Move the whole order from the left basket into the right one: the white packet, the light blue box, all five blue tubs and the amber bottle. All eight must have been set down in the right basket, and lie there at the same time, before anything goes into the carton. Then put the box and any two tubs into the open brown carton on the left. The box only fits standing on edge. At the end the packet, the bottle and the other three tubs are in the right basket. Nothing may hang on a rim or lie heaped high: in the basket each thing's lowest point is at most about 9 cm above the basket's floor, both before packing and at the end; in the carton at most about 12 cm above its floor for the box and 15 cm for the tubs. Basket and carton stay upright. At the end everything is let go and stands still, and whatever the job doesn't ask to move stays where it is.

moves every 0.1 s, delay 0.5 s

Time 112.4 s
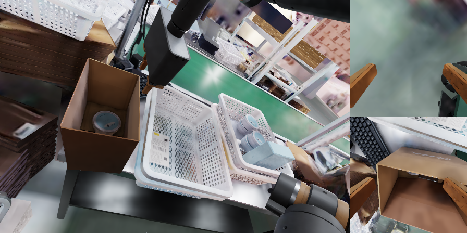C537 R513565349493598519531521407073e545477264 L427733166486598516575499566072e477622101 E451554

R560501523498504500500
R560502524498503500500
R559502523498503500500
R560502523498504500500
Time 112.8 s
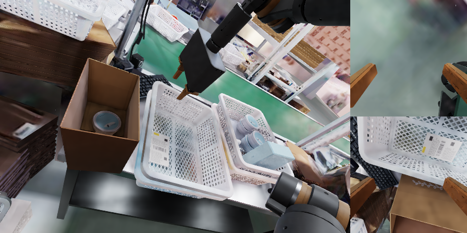C537 R539565359495598517527518405073e554470274 L427733166486598516575499566072e477622101 E451554

R559502523498504500500
R560502523498504500500
R560502523498503499500
R560503523498503500500
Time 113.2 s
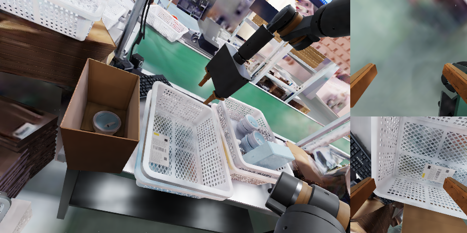C537 R565566370496599514523515404073e566465287 L427733166486598516575499566072e477622101 E451554

R560503523499503500500e538505531
R560503524499504500500
R560502524498504500500
R561503524498503499500
